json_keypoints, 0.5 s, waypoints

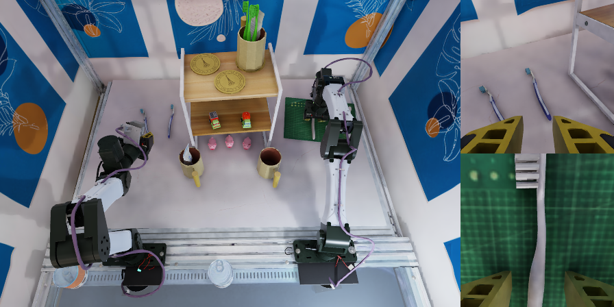R 543 -365 15, 14 -2 -99, -15 -99 0, 37. L 375 289 167, 91 -29 -30, -32 -94 -8, 20. Camera -164 -7 960, 50 0 -87, -2 -100 -1
{"right": {"points": [526.6, -362.6, 134.1, 547.6, -336.8, 15.4, 539.3, -393.2, 15.3]}, "left": {"points": [266.0, 323.5, 203.2, 368.6, 270.0, 165.6, 381.6, 307.9, 168.8]}}

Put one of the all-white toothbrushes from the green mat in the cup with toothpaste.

{"right": {"points": [532.1, -362.5, 124.4, 556.4, -342.5, 6.4, 550.2, -387.6, 6.2]}, "left": {"points": [266.0, 323.5, 203.4, 368.5, 269.4, 165.9, 381.9, 308.2, 169.1]}}
